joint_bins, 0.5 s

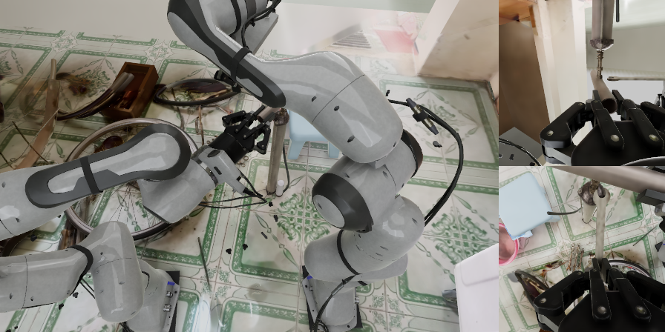R joints 0 0 38 -76 -6 69 -26, 403 -25 557, -3 -14 -99, -88 48 -4, 12. L joints -70 -49 15 -150 135 158 -124, 296 -91 562, 72 -69 2, 69 72 5, 27. Camera -192 -46 1131, 52 0 -86, -4 -100 -2

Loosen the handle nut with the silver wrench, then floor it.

124 115 122 114 135 133 120 0 128 128 128 128 128 128 128 0
